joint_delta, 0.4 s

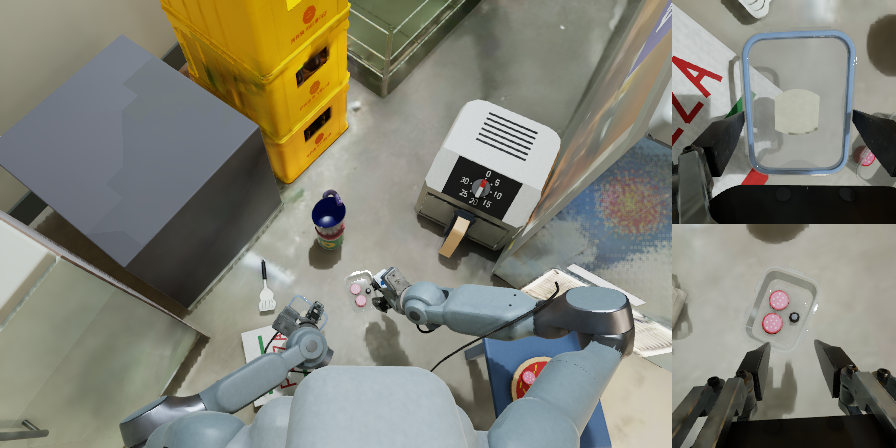R joints -4 48 -80 99 86 -25 28, 384 -77 128, 27 26 -92, 67 -74 -1, 43. L joints 60 -57 27 -103 -98 -28 -65, 319 135 90, 40 8 -91, 78 -56 29, 91. Camera 74 31 1449, 37 2 -93, 2 -100 -1

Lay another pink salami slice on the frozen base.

R497566486431503509489499 L500500500500500500500460
